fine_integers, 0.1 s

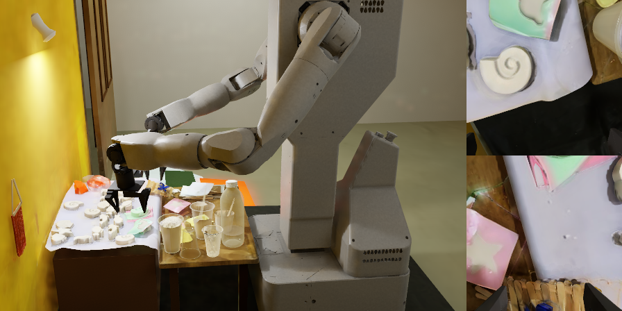R 545 -270 138, 5 23 -97, 97 -25 -1, 51. L 608 93 178, -9 -8 -99, -96 29 6, 89. Base. Camera 445 1698 940, -10 -93 -34, -99 11 0
54512,-26990,13766,-23546,-18257,-2656,5100,60821,9303,17792,18045,-24168,189,8936,0,0,0

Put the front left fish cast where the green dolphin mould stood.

57676,-22532,13513,-22648,-19312,-2465,5252,60461,13897,19079,19240,-23206,1042,8971,0,0,3
